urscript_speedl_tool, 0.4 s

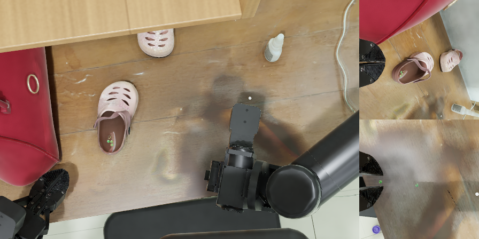R 92 1042 48, 1 100 5, 98 0 -19, 17. L -225 981 48, 39 62 69, 87 0 -49, 0. Camera 1069, 0 99 16, 100 0 0

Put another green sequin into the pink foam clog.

speedl(in_tool([0.011, 0.001, 0.028, 0.00, 0.00, 0.01]), a=5) # right
rq_move(210) # right
speedl(in_tool([0.000, 0.000, 0.000, 0.00, 0.00, 0.00]), a=5) # left
rq_move(255) # left
